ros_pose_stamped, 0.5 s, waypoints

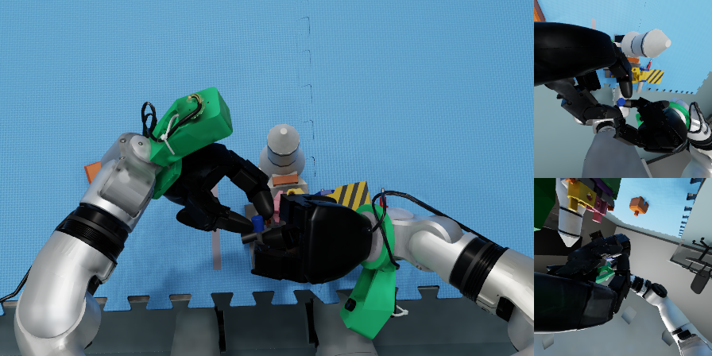R 259 25 195, 34 76 -55, -50 64 58, 4, tips -1 77 130, -1 90 129, -43 38 56. L 279 27 214, -81 -57 -14, -53 60 60, 27, tips 10 -69 133, 9 -100 134, -37 -38 67. Camera 79 29 1040, 29 -2 -96, -7 -100 0
right_pose: {position: {x: 0.2594, y: 0.0255, z: 0.1954}, orientation: {x: -0.165, y: 0.865, z: 0.388, w: 0.272}}
right_gripper: {position: 0.0042}
right_thumb: {thumb_x: -0.0013, thumb_y: 0.0772, thumb_z: 0.1304}
right_index: {index_x: -0.0006, index_y: 0.0895, index_z: 0.1287}
right_middle: {middle_x: -0.0429, middle_y: 0.0384, middle_z: 0.0563}
left_pose: {position: {x: 0.2791, y: 0.0268, z: 0.2137}, orientation: {x: 0.444, y: -0.609, z: -0.012, w: 0.657}}
left_gripper: {position: 0.0267}
left_thumb: {thumb_x: 0.0103, thumb_y: -0.0694, thumb_z: 0.1328}
left_index: {index_x: 0.0088, index_y: -0.1002, index_z: 0.1336}
left_middle: {middle_x: -0.0375, middle_y: -0.0376, middle_z: 0.0667}

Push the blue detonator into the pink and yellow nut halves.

right_pose: {position: {x: 0.2591, y: 0.0260, z: 0.1965}, orientation: {x: -0.166, y: 0.863, z: 0.391, w: 0.272}}
right_gripper: {position: 0.0000}
right_index: {index_x: -0.0008, index_y: 0.0900, index_z: 0.1289}
right_middle: {middle_x: -0.0429, middle_y: 0.0384, middle_z: 0.0562}
left_pose: {position: {x: 0.2791, y: 0.0263, z: 0.2135}, orientation: {x: 0.444, y: -0.609, z: -0.012, w: 0.657}}
left_gripper: {position: 0.0000}
left_thumb: {thumb_x: 0.0114, thumb_y: -0.0786, thumb_z: 0.1298}
left_index: {index_x: 0.0105, index_y: -0.0929, index_z: 0.1306}
left_middle: {middle_x: -0.0375, middle_y: -0.0376, middle_z: 0.0666}
